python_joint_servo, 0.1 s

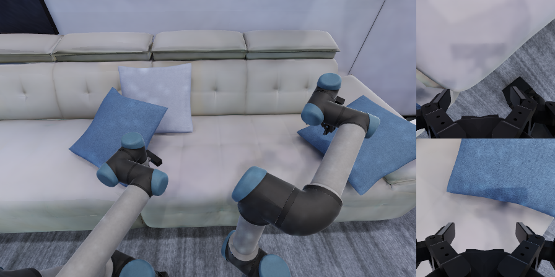R joints -220 -87 77 -99 -94 14, 520 -534 225, 21 -27 -94, -82 -58 -2, 85. L joints -203 -116 117 -88 -89 17, 325 262 59, -3 3 -100, -65 -76 -1, 85. Camera -200 0 850, 73 -2 -69, -3 -100 0
right.servo_j([-3.833, -1.524, 1.350, -1.733, -1.646, 0.251])
right.gripper.move(0.085)
left.servo_j([-3.549, -2.033, 2.038, -1.539, -1.551, 0.302])
left.gripper.move(0.085)

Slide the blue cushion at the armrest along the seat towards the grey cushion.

right.servo_j([-3.929, -1.366, 1.141, -1.803, -1.665, 0.228])
